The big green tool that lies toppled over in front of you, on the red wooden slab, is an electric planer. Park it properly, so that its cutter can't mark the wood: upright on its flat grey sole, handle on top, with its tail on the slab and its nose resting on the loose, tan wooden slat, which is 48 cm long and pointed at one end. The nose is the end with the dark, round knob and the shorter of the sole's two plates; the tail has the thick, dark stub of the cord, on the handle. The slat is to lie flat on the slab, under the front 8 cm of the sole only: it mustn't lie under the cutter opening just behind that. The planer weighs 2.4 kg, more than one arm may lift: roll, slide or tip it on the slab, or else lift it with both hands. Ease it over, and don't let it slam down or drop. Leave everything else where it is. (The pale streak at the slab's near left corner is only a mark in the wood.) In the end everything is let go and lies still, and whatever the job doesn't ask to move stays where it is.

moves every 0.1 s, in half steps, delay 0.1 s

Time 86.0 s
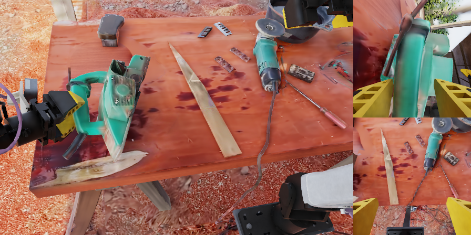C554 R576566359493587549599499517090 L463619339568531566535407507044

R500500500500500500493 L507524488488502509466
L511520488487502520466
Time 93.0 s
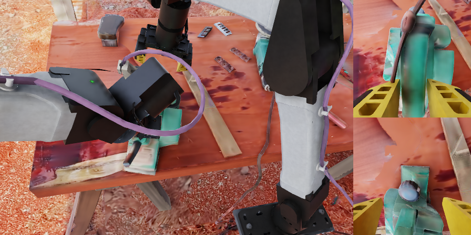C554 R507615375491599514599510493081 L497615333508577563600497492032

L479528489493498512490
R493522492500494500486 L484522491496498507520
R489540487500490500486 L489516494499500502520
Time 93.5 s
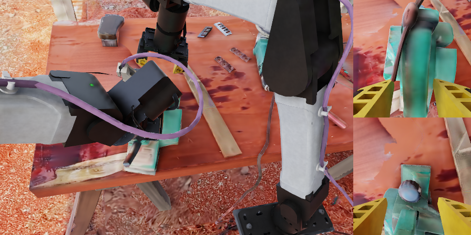C554 R506617373491599513599510494067 L496617333507578563600497492051

R489538499504490502500 L502502501
R490538501504490502500 L502504501
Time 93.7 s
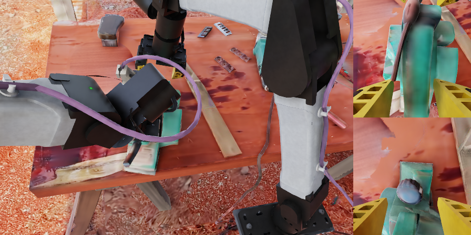C554 R505620372491599513599509496067 L496617333508577563600496492051

R493540501502492501500 L500508500
R493536501502492501500 L499510497
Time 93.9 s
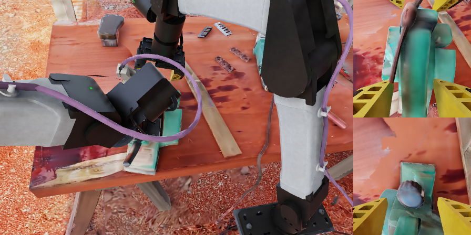C554 R505622373491599513599510497067 L497617333509576564600495492051

R496536500502494501500 L497514496
R498536499 L497516496495498504500
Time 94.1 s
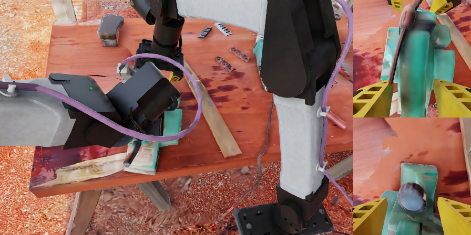C554 R504624373490599514599510498067 L497617333509576564600495492051

R498534499 L496518495495498504500
R497534501 L496520495495498504500
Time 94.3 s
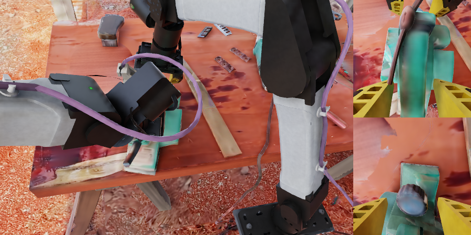C554 R504625373490599514599511498067 L497617333510576564600495492051

R497530501 L496520495495498504500
R501526498 L494522494494498506500
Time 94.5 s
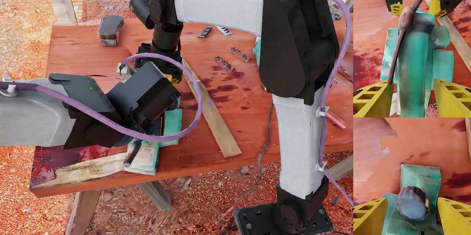C554 R503626373489598514599511498067 L497616334510576565599494492051

R502520496 L494522494494498506500
R502518496 L494522494494498506500
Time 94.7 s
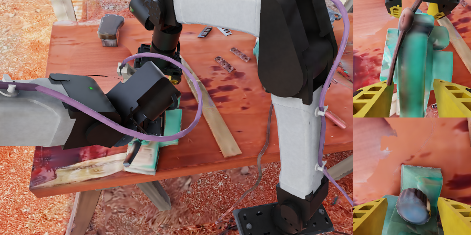C554 R503627373489598514599511498067 L497616334510576565599494492051

R503516495 L494522494494498506500
R503516495 L494522494494500506500
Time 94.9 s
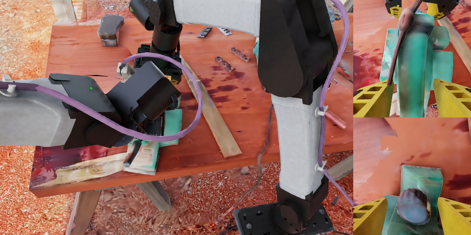C554 R503627373489598514599511498067 L497617334510576565599494492051

R502514496 L494518494494500506500
R501508498 L494512494
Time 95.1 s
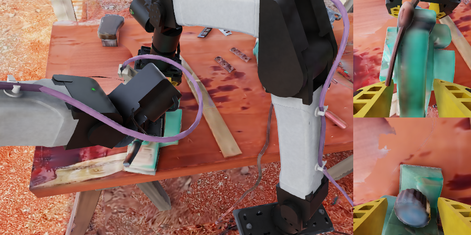C554 R503628373490599514599511499067 L497618334509576564600495492051

R500504500 L494508494
L496506495
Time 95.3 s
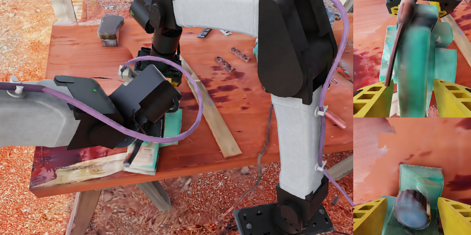C554 R503629373490598514599511500067 L497618333509577564600496492051

L496504495
L497504496
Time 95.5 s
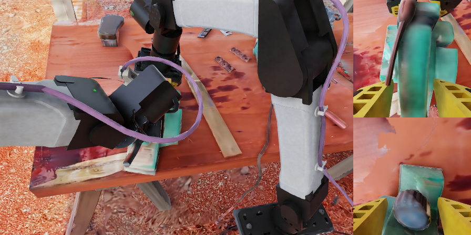C554 R503629373490598514599511500067 L497619333508577563600496492051

hold
hold
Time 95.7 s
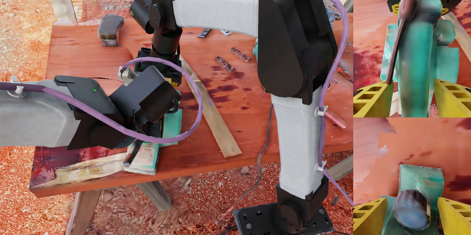C554 R503629373490598514599511500067 L497619333508577563600497492051

hold
hold
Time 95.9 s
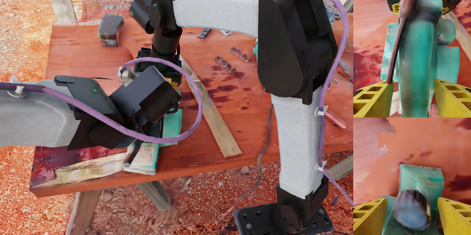C554 R503629373490598514599511500067 L496619333508578563600497492051

R500502500498500499460 L500500500500500500460
R502500501500500500460 L500500500500500500460
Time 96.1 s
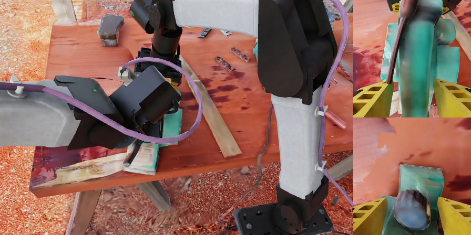C554 R504629373491599514600509500060 L497619333508578563600496492042

R491500500498498504460 L497500501502500501467
R499502497496500503460 L495500502502498501469
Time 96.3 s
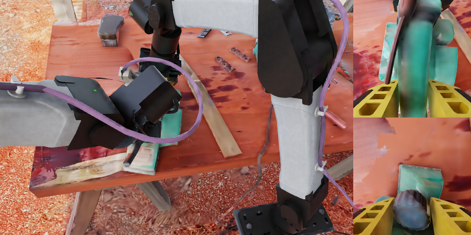C554 R504629373491598515600509501045 L497619333509578562600496491032

R498502499496500503460 L496500500502498501469
R499502497496500503460 L496500500502498501469
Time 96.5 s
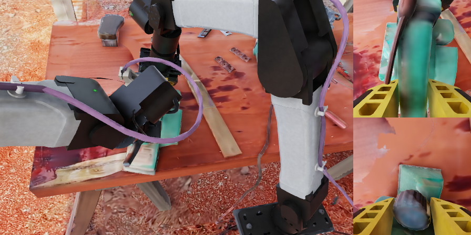C554 R504629373491598515600509501046 L497619333509578562600496491032

R493488505501500507490 L506474515510496494490
R487476511504500509490 L517448527519494485490
R484470512505500512490 L521436532524494481490
R478450520512500516490 L535398549534492471490
R471428528516500520490 L548362562544488460490
R471428528516500520490 L546362561544488460490
R471430528516500520490 L546364561544488460490
R471430528516500520490 L546364561544488460490
R471430528516500520490 L546364561544488460490
R472430526516500520490 L546364561544488460490
R472430526516500520490 L546364561544488460490
R472430526515500519490 L546364561543488462490
R472432526515500519490 L545366561543488462490
